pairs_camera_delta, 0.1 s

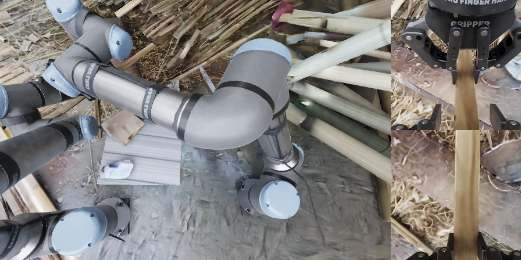R -356 -240 684, -13 21 97, 78 63 -3, 29. L -396 -195 654, 37 -41 83, 78 63 -3, 60. Camera 765, 7 -34 -94

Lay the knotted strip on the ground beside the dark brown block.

R: rotation rx=+0.0 ry=+0.0 rz=-0.1 grip=-29 | L: position x=+6 y=-5 z=+10 rotation rx=+0.2 ry=+0.0 rz=+0.0 grip=-1
